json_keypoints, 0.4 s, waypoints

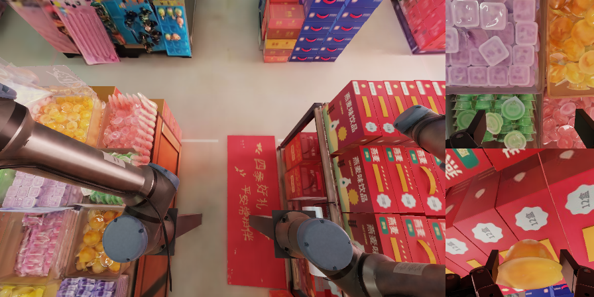R 392 -719 391, 46 -21 -86, 42 91 0, 63. L 335 771 323, 0 0 -100, 100 0 0, 88. Camera 74 -6 1017, 32 2 -95, 2 -100 -2
{"right": {"points": [336.6, -694.3, 494.6, 374.5, -756.8, 390.9, 408.9, -681.7, 391.1]}, "left": {"points": [334.8, 770.9, 443.1, 388.7, 771.4, 323.1, 281.1, 770.9, 323.0]}}

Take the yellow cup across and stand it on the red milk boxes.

{"right": {"points": [336.6, -694.3, 494.6, 377.7, -749.8, 390.9, 405.7, -688.7, 391.1]}, "left": {"points": [250.6, 824.6, 419.9, 304.6, 824.9, 300.0, 197.0, 824.3, 299.9]}}
